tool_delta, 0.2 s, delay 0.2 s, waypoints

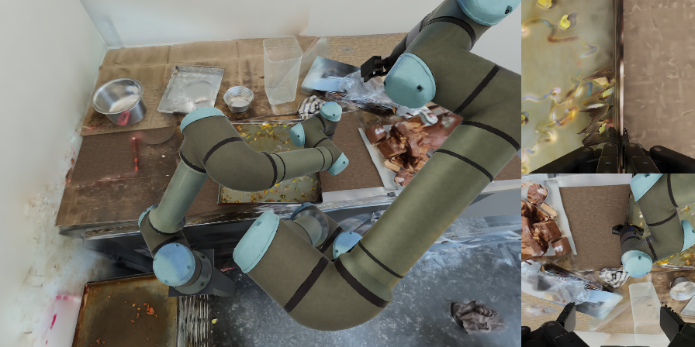R 304 473 522, -2 88 47, -100 1 -5, 88. L 236 1002 602, 2 100 -1, 100 -2 1, 5. Camera 1321, -2 89 46, 100 2 0

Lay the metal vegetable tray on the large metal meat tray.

R500500500 L500484399474501500496
